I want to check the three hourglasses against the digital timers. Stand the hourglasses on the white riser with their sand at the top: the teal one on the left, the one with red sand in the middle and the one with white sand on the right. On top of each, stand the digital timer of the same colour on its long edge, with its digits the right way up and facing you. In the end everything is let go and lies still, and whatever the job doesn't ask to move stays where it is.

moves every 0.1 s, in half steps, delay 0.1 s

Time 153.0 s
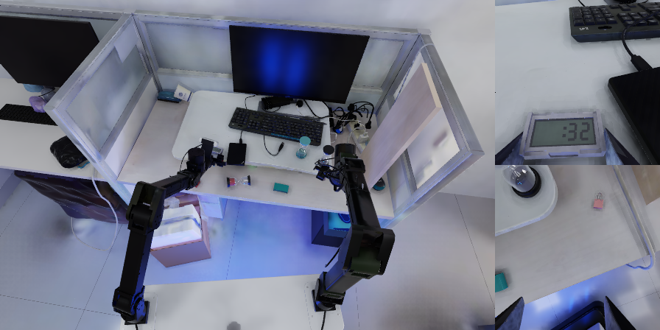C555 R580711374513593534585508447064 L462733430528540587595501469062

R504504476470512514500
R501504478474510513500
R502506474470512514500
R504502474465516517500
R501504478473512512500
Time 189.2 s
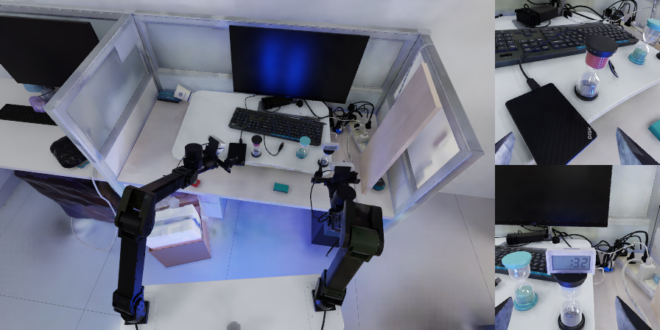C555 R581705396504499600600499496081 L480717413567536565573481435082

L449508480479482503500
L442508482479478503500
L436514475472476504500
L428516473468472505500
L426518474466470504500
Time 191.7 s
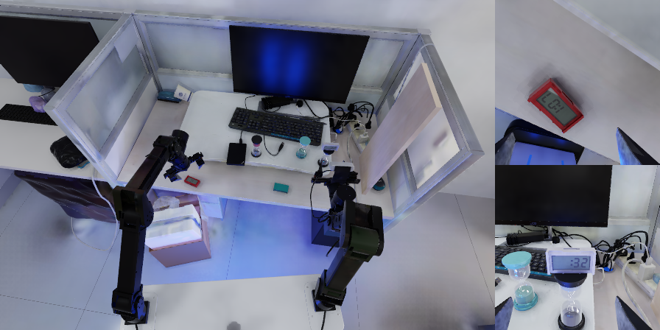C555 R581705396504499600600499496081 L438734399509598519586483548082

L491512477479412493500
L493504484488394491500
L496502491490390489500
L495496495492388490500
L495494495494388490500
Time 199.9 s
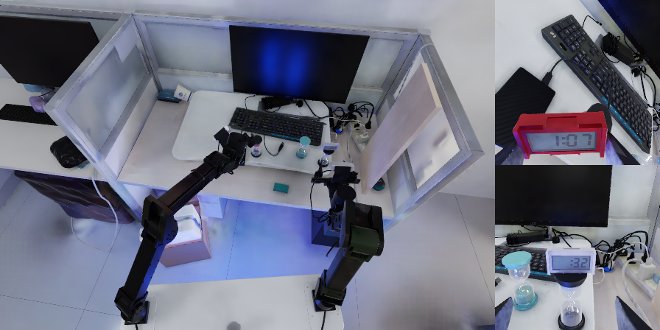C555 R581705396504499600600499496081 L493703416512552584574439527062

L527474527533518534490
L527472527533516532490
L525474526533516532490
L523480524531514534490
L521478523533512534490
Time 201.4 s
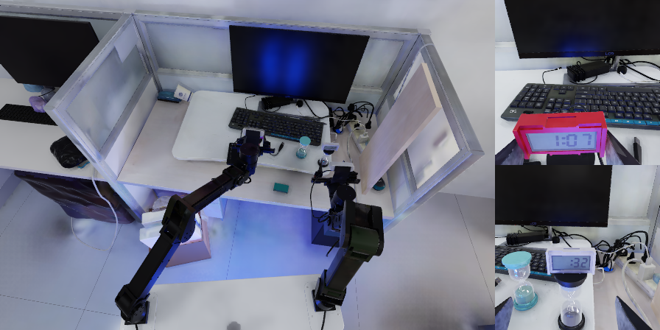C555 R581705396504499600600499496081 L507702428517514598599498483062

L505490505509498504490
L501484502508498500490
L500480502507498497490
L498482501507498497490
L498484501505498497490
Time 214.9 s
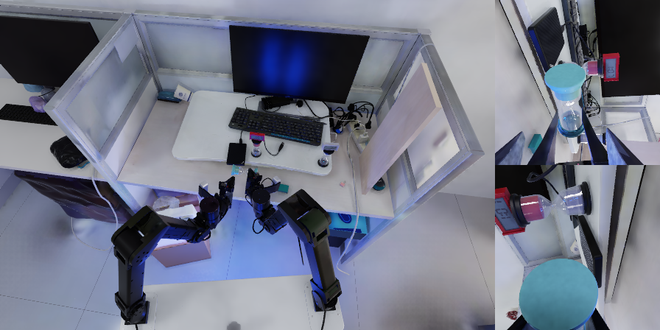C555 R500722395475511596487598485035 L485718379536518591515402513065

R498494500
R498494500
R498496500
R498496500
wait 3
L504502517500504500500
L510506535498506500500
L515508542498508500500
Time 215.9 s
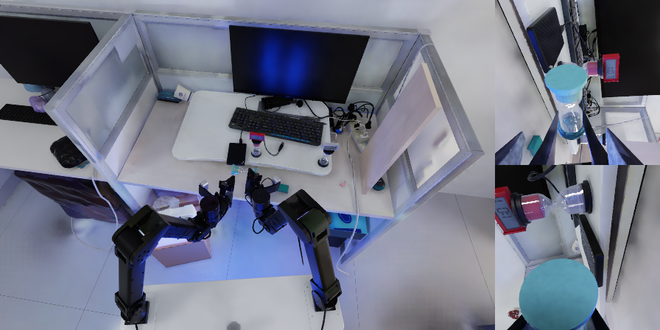C555 R500721395475511596487598486035 L486718382537518591514402513065

L518510537498510500500
L519508533498508501500
L517506531
L512504517
L509506514
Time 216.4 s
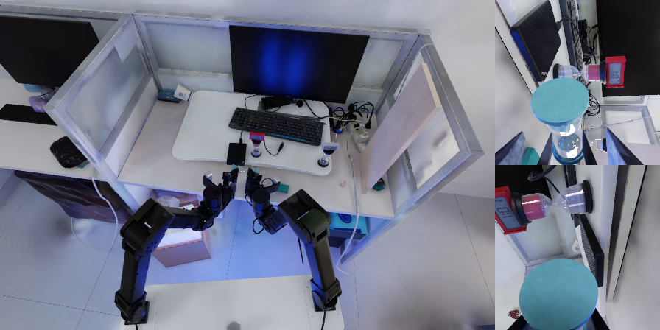C555 R500721395475510596487598486035 L489719390541518590514402513065

L508504516
L508504516
L509504514
L509504512
L509504514
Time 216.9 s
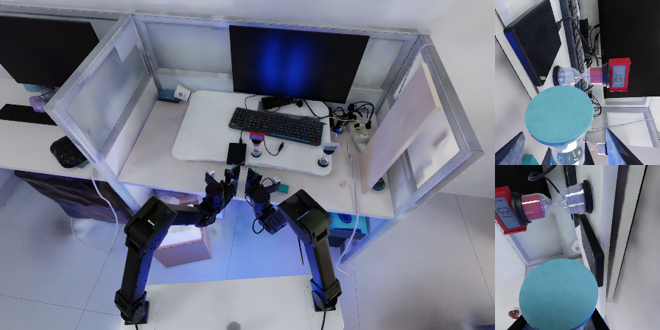C555 R500721395475510596487598486035 L490720394541519589515402514065

L509504514
L506502508
L505502503
L504500501500502500460
L504500501500502500460
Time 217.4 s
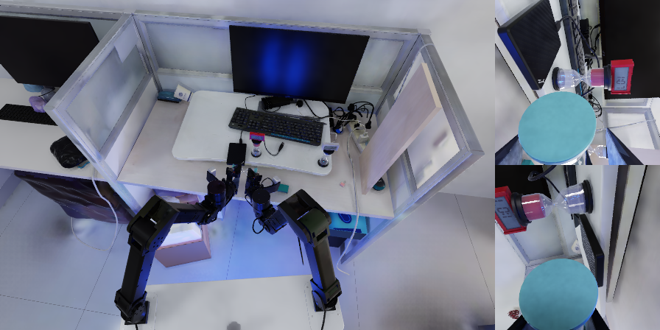C555 R500721395475510596487598486035 L491721396541519589515402514058

L502500500500502500469
L502500500500502500486
L502500500500502500486
L502500500500500500486
R500500500502500500530
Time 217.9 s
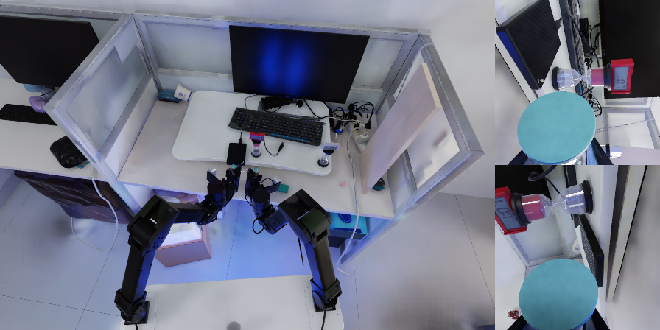C555 R500721395475510596487598486035 L492721396541519589515402514035

R500500500502500500530
R500502500500500498521
R500510498 L500494500
R507510477 L489484495504502507490
R512506456 L476474488507504516490
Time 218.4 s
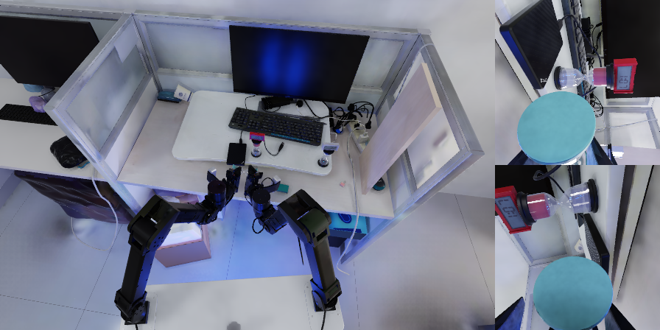C555 R500721394474509596486598487063 L492722396541520589516402514035

R522496450494502501484 L465458510509504523490
R527492455491502504484 L461450534508504527490
R529498462486502505492 L464458541507504524490
R543512473476500505500 L465462543506504526490
R555514484470500505500 L464464547508506529490
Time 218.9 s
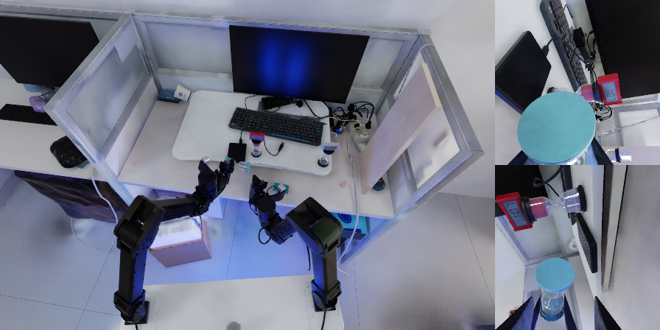C555 R504720384473516595485597480048 L483713401540522589533406508035

R551518491470498505500 L470468540507506524490
R552524496466498504500 L463468543509504525490
R556528499462496505500 L460470548508506529490
R546524498470498505500 L473476537507506522490
R543524500468498507500 L464486539506504526490
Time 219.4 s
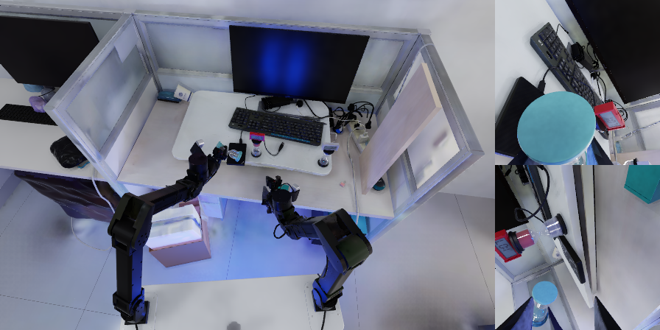C555 R517722383472536589481589458048 L475706413539524589550414501035

R549522503461496507500 L457492543507506532490
R538516503470498505500 L472490531505506524490
R535522500468498505500 L464492533507504524490
R540524503461496507500 L458496538507506530490
R552522508457498508500 L454498539510508535490
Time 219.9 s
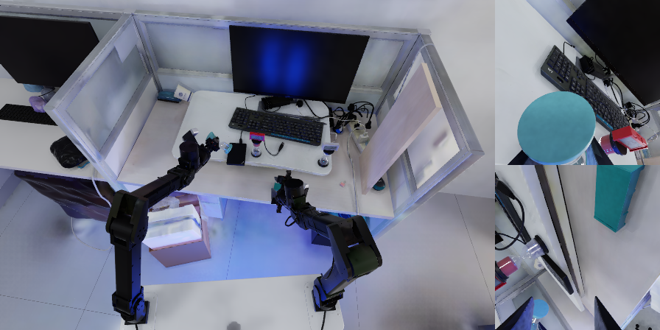C555 R526725384467554577478575438048 L466703422537527589566425494035

R547528501453496508500 L446502539510506537490
R538534497451494507500 L451508532510506537490
R537532498451496509500 L457512527510508537490
R531530497453496509500 L458514521512508538490
R528530494453496509500 L459516517512508538490
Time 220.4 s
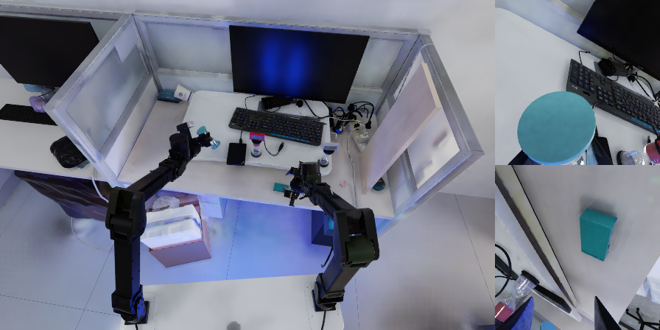C555 R537729388461574555474549417048 L455705430534530589584447485035

R520530492453494509500 L466518515512506538490
R516530492453494508500 L473518512512508536490
R509522488468496505500 L484508507509506523490
R504520484468498507500 L486504505509504523490
R502516490465498508500 L489506504511504525490
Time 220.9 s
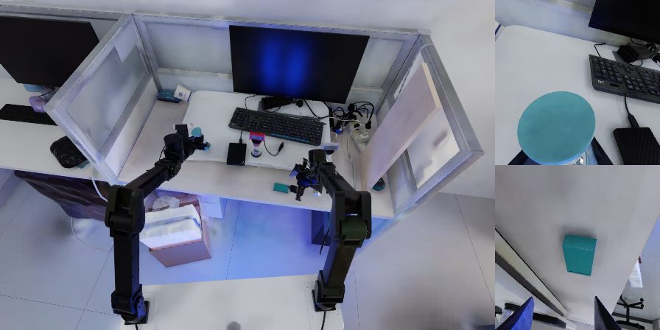C555 R541733389455584531474521406048 L448710432531532589593471478035

R502516490468498505500 L489510504509504523490
R499514485474498504500 L487512503507502522490
R497514487479498503500 L487510503509502523490
R496512489481498504500 L491510502509502523490
R499510487485500503500 L493512503508502520490
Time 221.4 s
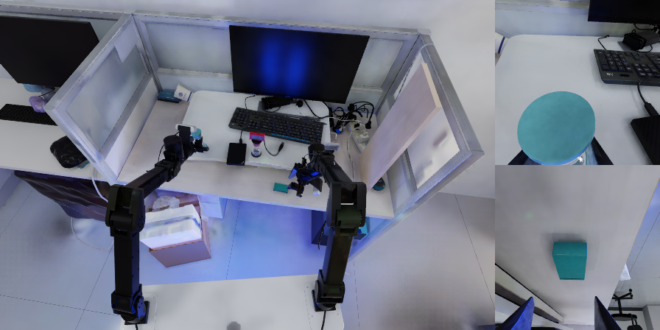C555 R541736389452586516475504403048 L446712433530532590595487473035

R501504488491500502500 L493512503506502518490
R502502490 L496510501505502514490
R502502492 L496504501504500507490
R502502492 L496498501
R499502494 L496496501
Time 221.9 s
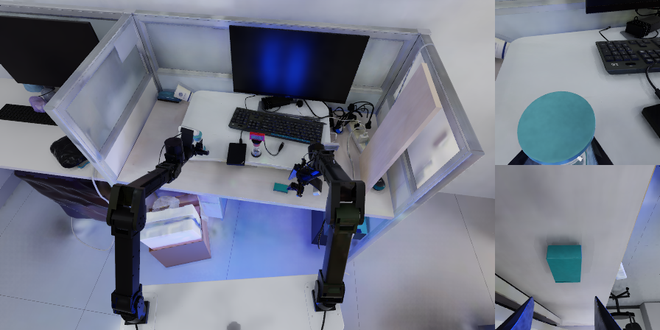C555 R541736388451587512475499403048 L445715433528533590595500470035

L496498501
L498498501
L498498501
hold
hold
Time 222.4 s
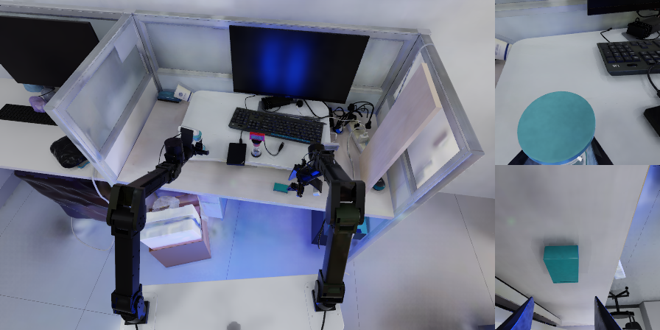C555 R541736388451587511475499403048 L445715433528532591596500471035

hold
L500504500
L500512500
L500514500
L500516500
L500514500
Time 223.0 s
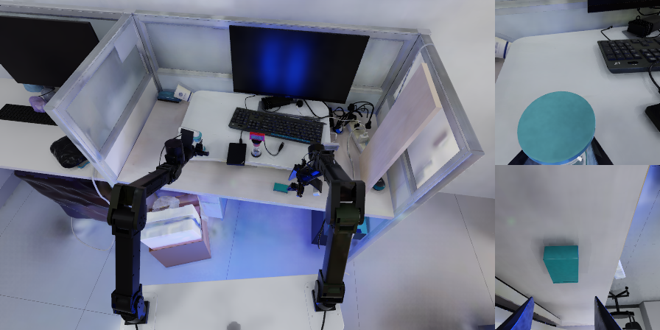C555 R541736388451587511475498403048 L445716433527532591596500471035

L500510500
L500506500
hold
hold
hold
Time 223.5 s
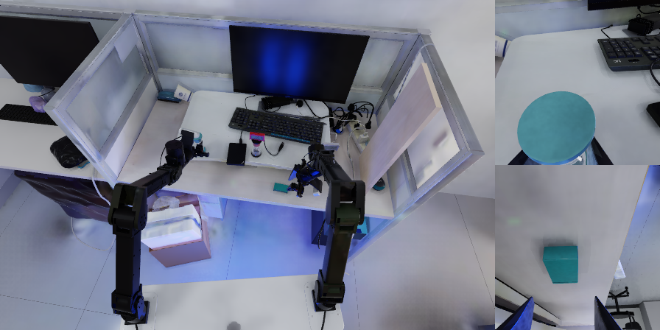C555 R541737388451587511475498403048 L445718433527532591596500471035

L500502500500500500530
L500502500500500500530
L500502498500500500522
L500504498
hold
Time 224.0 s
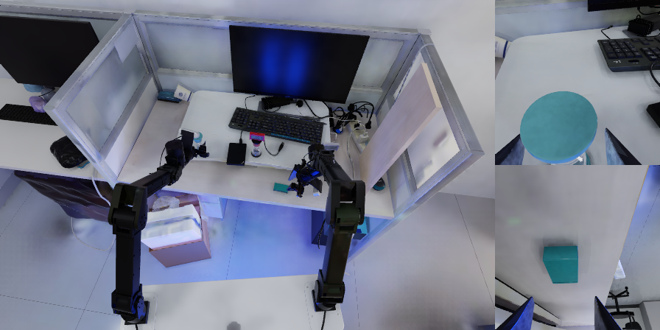C555 R541737388451587511475498403048 L445718433527531591596501471063

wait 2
R492512506 L494492480
R485524511 L487486458
R480530514 L485468441498506500519
R483526512502500499500 L488452438500514498519
R485524511 L497456434495524497510
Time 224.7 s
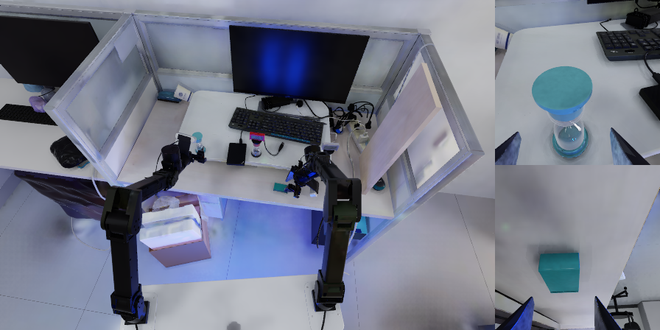C555 R538741389451586510476498403048 L442717424528534590595500470076

R488524509 L506470432490530498500
R490526508 L514476431488534499500
R490526508 L518480432486534499500
R494516507 L519482437486534499500
R499506506 L520486439486534499500
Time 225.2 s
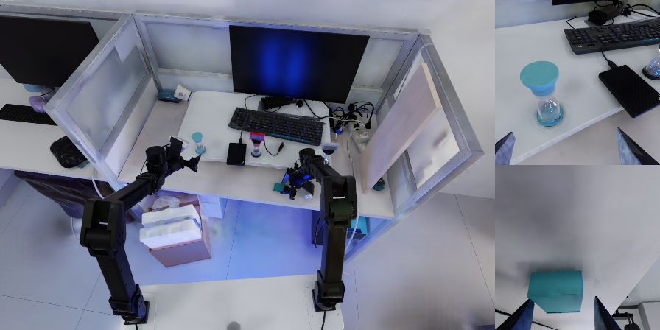C555 R535746390451587510476498403048 L443710411546538580588495452082

R503500505 L521488443486534499500
R503502505 L523490446486534499500
R503502505 L524488452486534499500
L525486456488534497500
L517490469492524498500
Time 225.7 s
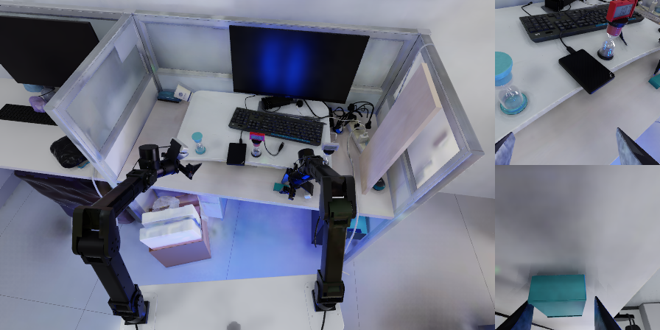C555 R535747390451587510476498403048 L447707399565546560572487432082

R500500502502500500470 L517494473490524498500
R500500502500500500470 L518494475490524498500
R500500500500500500483 L518498477490522498500
R500500498500500500486 L517504479490522498500
R500500498500500500486 L518504484490524498500
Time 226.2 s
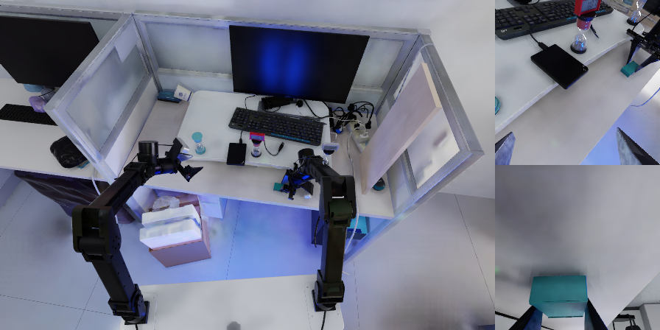C555 R535747391451587511476499403033 L450705394574549546560482422082

R500500500500500500486 L518504484491524496500
L518504486489524495500
L517504488489524495500
L515504489491518496500
L509502488495510497500
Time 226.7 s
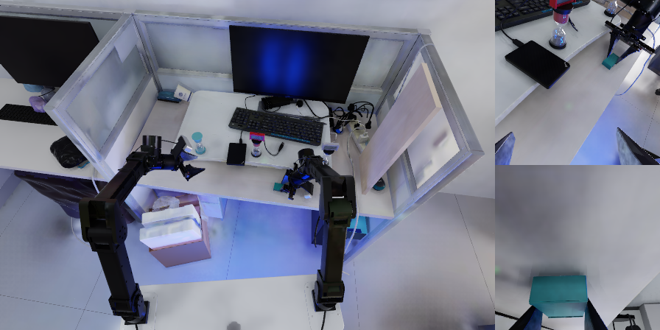C555 R535747391451587511476499403033 L454707394581550531547476415082

L507498489497506497500
L506494491499506498500
L506494491
L506496493
L503498495
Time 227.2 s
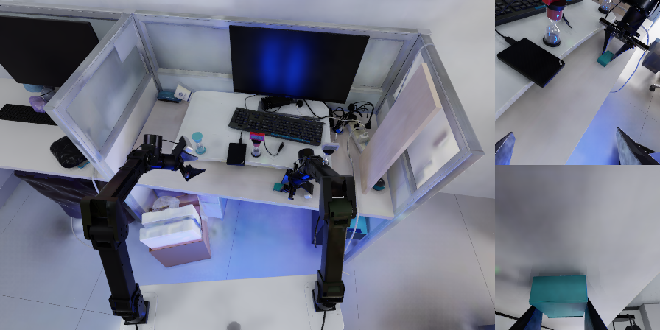C555 R535747391451587511476499403033 L454707393582551528545475414082

L503498497
hold
hold
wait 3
R507482497502498500490
R515464495504494499490
